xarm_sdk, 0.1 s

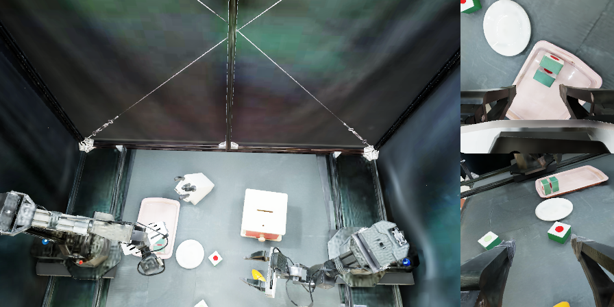R -62 -66 107, 13 97 -22, 97 -17 -19, 59. L 32 237 93, 12 -20 -97, -44 87 -24, 59. Camera -216 -2 1261, 44 -1 -90, 2 -100 2
right.set_servo_cartesian([-61.8, -65.9, 107.3, -139.0, -73.4, 40.1])
right.set_gripper_position(850)
left.set_servo_cartesian([31.9, 236.6, 92.8, -166.3, 1.1, -152.9])
left.set_gripper_position(850)

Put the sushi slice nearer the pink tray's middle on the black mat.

right.set_servo_cartesian([-62.7, -67.9, 105.2, -138.6, -73.2, 40.0])
left.set_servo_cartesian([32.2, 234.7, 90.9, -171.3, 2.1, -161.5])
